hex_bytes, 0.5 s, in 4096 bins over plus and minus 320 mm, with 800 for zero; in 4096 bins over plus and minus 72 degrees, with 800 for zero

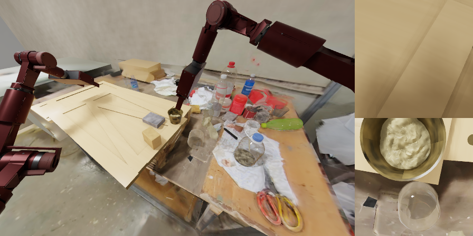R 25 269 438, -26 96 10, 38 1 92, 92. L -549 307 687, 4 67 74, 100 0 -6, 91. Base. Camera 529, 0 64 77, 100 0 0

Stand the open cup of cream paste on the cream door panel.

5BB8C66C27FA7FD80500080180280180080080000A8008007FC
